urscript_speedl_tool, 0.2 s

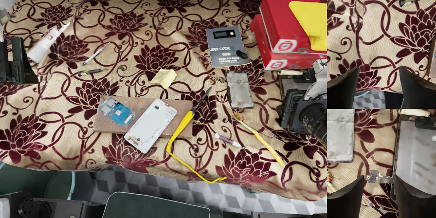R 319 475 224, 3 55 83, 100 -9 3, 46. L -367 397 279, 2 83 56, 100 0 -4, 61. Camera 558, -3 90 43, 100 3 0

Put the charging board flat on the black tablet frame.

speedl(in_tool([-0.034, 0.100, -0.016, -0.16, 0.01, 0.06]), a=5) # right
rq_move(255) # right
speedl(in_tool([0.000, 0.000, 0.000, 0.00, 0.00, 0.00]), a=5) # left
rq_move(80) # left
